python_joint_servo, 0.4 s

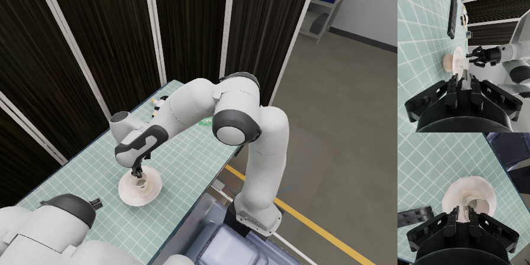R joints 14 11 12 -128 10 134 104, 455 9 131, -15 11 -98, -75 63 18, 24. L joints 11 30 13 -118 -58 81 21, 460 220 150, -17 -95 -25, -4 -24 97, 30. Camera -57 167 1049, 40 -45 -80, -75 -67 0
right.servo_j([0.249, 0.198, 0.215, -2.234, 0.174, 2.341, 1.821])
right.gripper.move(0.024)
left.servo_j([0.197, 0.528, 0.234, -2.054, -1.013, 1.412, 0.366])
left.gripper.move(0.030)

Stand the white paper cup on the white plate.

right.servo_j([0.214, 0.069, 0.197, -2.213, 0.183, 2.184, 1.784])
